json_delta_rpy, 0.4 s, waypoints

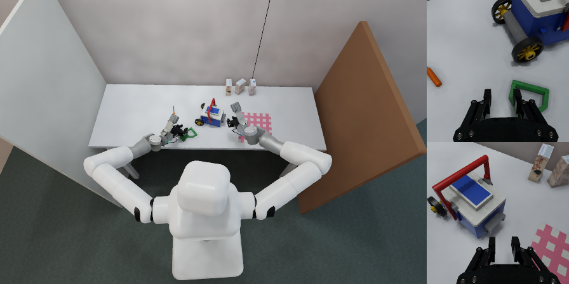R 549 -157 133, 76 30 -57, 41 -91 7, 24. L 551 127 45, 69 -51 -51, -60 -80 0, 32. Camera -180 -25 1245, 46 -2 -89, -3 -100 1

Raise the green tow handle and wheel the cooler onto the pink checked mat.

{"right": {"position": {"x": -18.8, "y": 97.1, "z": -25.3}, "rotation": {"roll": -2.0, "pitch": 6.7, "yaw": 26.5}, "grip": 0.31}, "left": {"position": {"x": 42.4, "y": 39.2, "z": 5.9}, "rotation": {"roll": -0.3, "pitch": -0.4, "yaw": 26.0}, "grip": 0.39}}
